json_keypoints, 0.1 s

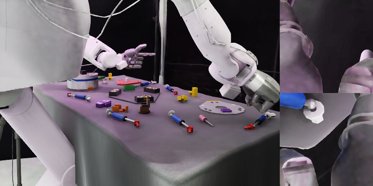R 553 -520 35, 39 20 -90, -19 97 13, 95, tips -66 -42 197, -66 -156 195, -27 -78 95, -8 -80 90, 11 -87 79. L 572 94 191, 48 -86 18, 81 35 -47, 95, tips -65 40 193, -69 156 194, -30 81 94, -8 84 90, 10 90 79. Camera -225 -891 267, 58 78 -22, 80 -60 0
{"right": {"points": [505.9, -543.0, 142.9, 563.9, -575.5, 27.6, 541.8, -463.6, 42.3], "thumb": [-65.9, -42.5, 197.0], "index": [-65.9, -156.1, 195.3], "middle": [-26.8, -78.5, 95.3], "ring": [-7.7, -80.5, 89.6], "little": [11.1, -87.3, 79.4]}, "left": {"points": [514.7, 196.7, 169.0, 618.7, 113.8, 164.0, 525.6, 73.5, 218.3], "thumb": [-64.9, 40.4, 193.0], "index": [-68.5, 155.7, 193.8], "middle": [-29.6, 81.2, 93.8], "ring": [-7.7, 83.8, 90.0], "little": [9.9, 89.6, 79.0]}}

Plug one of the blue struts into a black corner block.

{"right": {"points": [506.0, -543.0, 142.9, 563.8, -574.3, 27.8, 542.0, -464.7, 42.1]}}
